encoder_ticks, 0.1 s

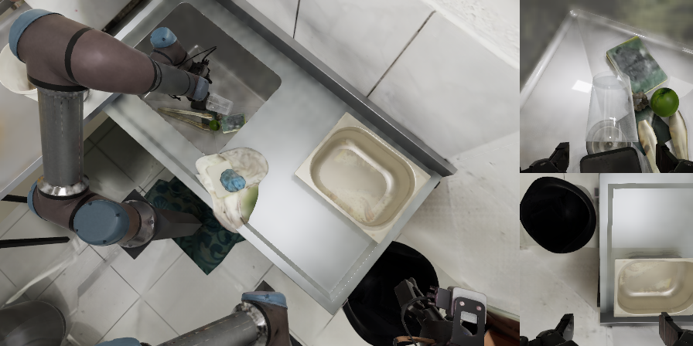R joints 46 -126 111 -94 -71 -40, 373 -345 1300, 45 1 -89, 0 100 1, 88. L joints 108 -40 107 -153 -111 -90, 525 509 715, 6 -34 -94, -94 -33 6, 88. Camera 264 -24 1893, 13 12 -98, 66 -75 0
2570,615,3307,982,1240,1588,88,3282,1596,3261,302,787,1021,88

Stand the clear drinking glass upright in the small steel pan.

2570,615,3307,982,1240,1588,88,3282,1608,3257,294,786,1021,87
